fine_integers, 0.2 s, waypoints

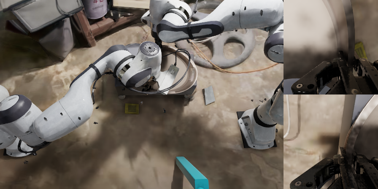R 375 -118 203, -3 -3 -100, -100 -6 3, 13. L 131 -64 202, 0 -2 -100, -89 46 -1, 18. Camera -284 -29 1123, 39 1 -92, -3 -100 -2
37524,-11835,20339,22586,-21279,20,1329,13142,-6432,20243,16331,-26724,283,1819

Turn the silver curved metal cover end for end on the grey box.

35134,-13339,20441,20793,-23127,-89,33,12376,-3713,20241,14074,-28010,429,33
